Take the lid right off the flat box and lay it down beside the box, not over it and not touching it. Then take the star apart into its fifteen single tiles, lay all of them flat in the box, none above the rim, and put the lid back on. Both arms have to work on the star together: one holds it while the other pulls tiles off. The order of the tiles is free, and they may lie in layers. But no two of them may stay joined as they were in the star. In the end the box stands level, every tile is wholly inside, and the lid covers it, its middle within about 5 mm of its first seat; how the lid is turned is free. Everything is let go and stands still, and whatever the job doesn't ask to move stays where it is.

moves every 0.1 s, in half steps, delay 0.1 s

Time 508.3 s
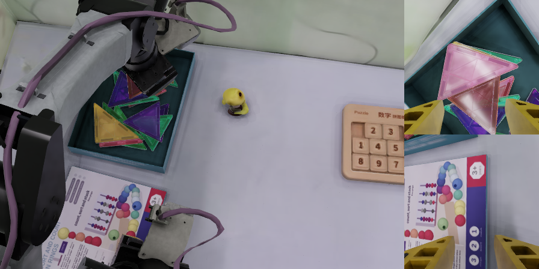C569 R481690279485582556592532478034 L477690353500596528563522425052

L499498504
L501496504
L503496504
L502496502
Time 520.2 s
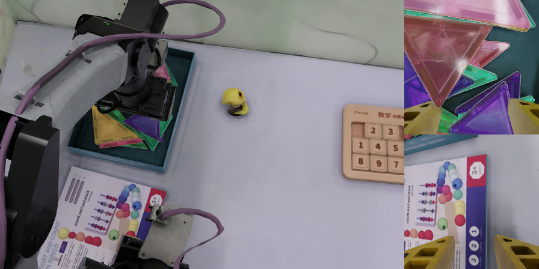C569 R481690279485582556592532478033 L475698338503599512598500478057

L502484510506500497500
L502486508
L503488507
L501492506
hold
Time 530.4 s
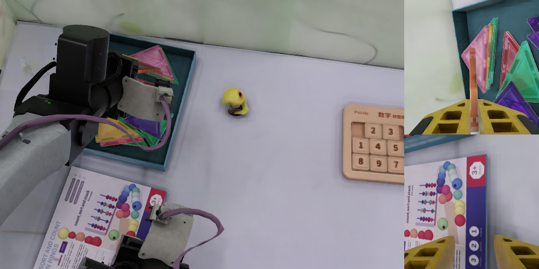C569 R481691279485582556592532478033 L472682347526571566475571434005

L496502491
L498500492
L499502494
L497504494
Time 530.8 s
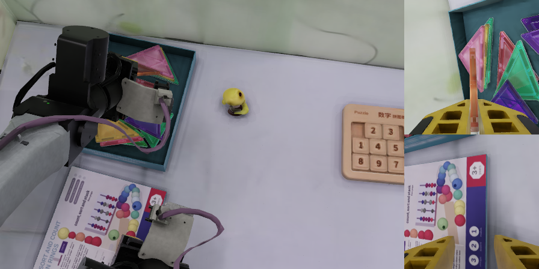C569 R481691279485582556592532478033 L471682346526572565474570433005

L499506496
L500504498
hold
hold
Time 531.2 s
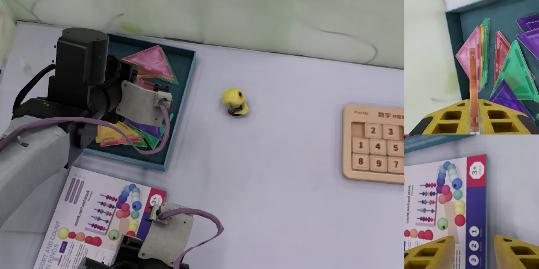C569 R481691279485582556592532478033 L471683346526572564474569433005

hold
L471490496500496500496
L443482491500492500496
L443480489500492500496
L442484483500494500496
L442494475498496498496
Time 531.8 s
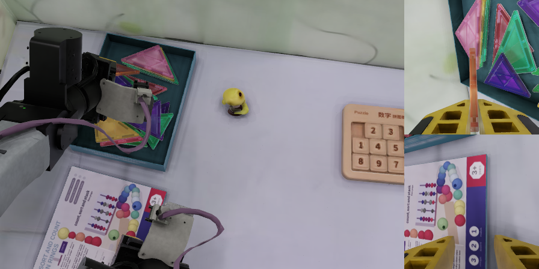C569 R481691279485582556592532478033 L462680345522571567478570433005

L428500467496494499496
L446500476
L453502477498500498496
L450510473498500498496
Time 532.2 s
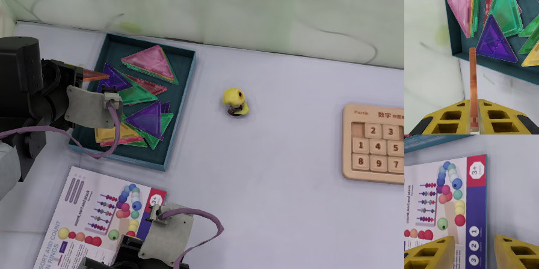C569 R481691279485582556592532478033 L451678341518571568482570431005

L432516466496498499496
L450512473
L457516476498500500496
L456524472500500498496
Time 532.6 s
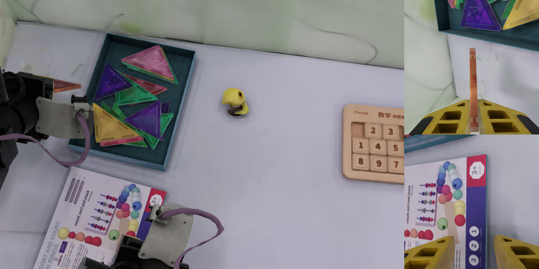C569 R481691279485582556592532478033 L440680337515572568485570430005

L458526474
L460530481502498500496
L470532492504498499496
L479544496506496499496
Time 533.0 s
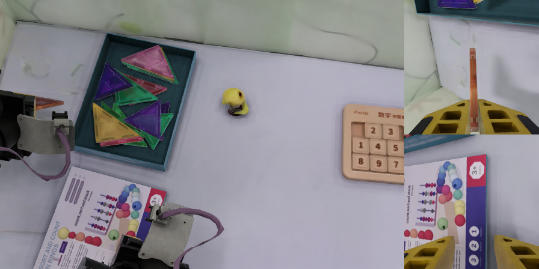C569 R481691279485582556592532478033 L432685332513573567488568428005

L485556499504496499496
L495550507
L498534511
L497514517506500501496
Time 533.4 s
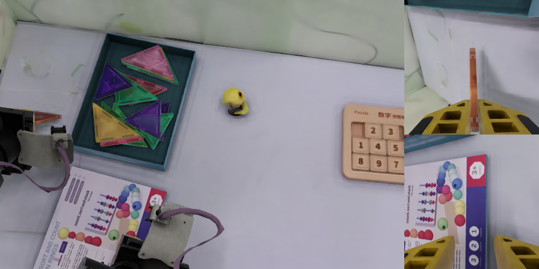C569 R481691279485582556592532478033 L429693329511574566490567427005

L499510515506500501496
L500512508504500499514
L500514502500500498509
L501516496500500498513
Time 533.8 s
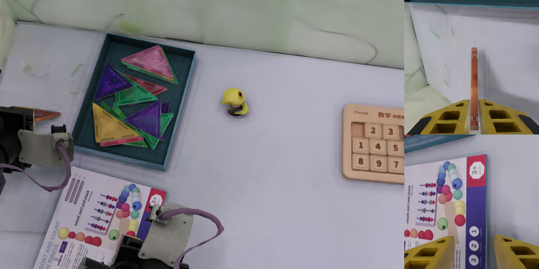C569 R481691279485582556592532478033 L429694331511572569490570429011

L500520492498500498505
L501526484498500498506
L498526480
L497524476
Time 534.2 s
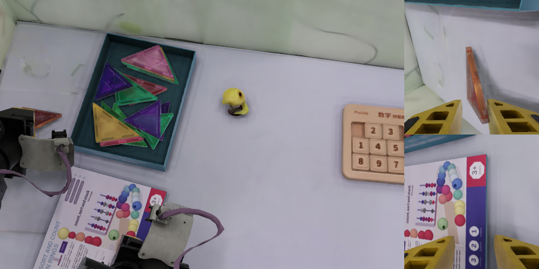C569 R481691279485582556592532478033 L429697328510572568490569428022

L497518474
L499508476
L500498480504504499500
L502494489506504499500
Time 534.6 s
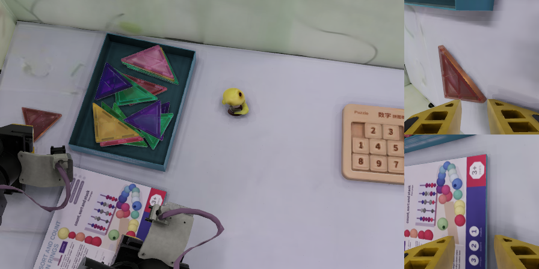C569 R481691279485582556592532478033 L428700323510573567491568427022

L502484489504504499500
L503476483
L503480485
L508494488497504496500
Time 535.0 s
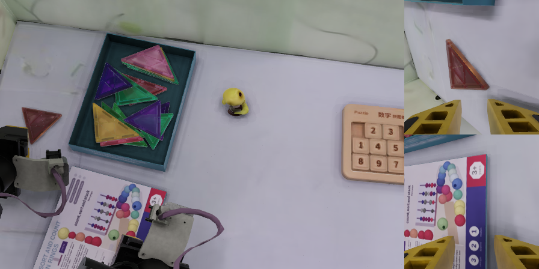C569 R481691279485582556592532478033 L426694321508570571490572431022

L510512490493504493500
L511516492491504494500
L507514493493504495500
L507512495493502497500
